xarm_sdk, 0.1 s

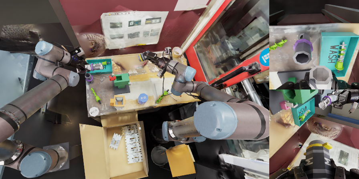R 525 -222 276, 71 61 -35, 3 47 88, 51. L 554 181 154, 6 -52 -85, 100 -2 8, 43. Camera 63 10 982, 32 -15 -94, -17 -98 10
right.set_servo_cartesian([524.7, -222.3, 276.4, 111.5, 18.6, 137.5])
right.set_gripper_position(498)
left.set_servo_cartesian([553.9, 180.6, 153.8, 174.3, 31.2, 85.8])
left.set_gripper_position(421)

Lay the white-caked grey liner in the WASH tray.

right.set_servo_cartesian([524.6, -222.3, 276.5, 111.5, 18.6, 137.5])
right.set_gripper_position(99)
left.set_servo_cartesian([623.5, 186.8, 102.7, 170.7, 30.4, 82.6])
left.set_gripper_position(24)
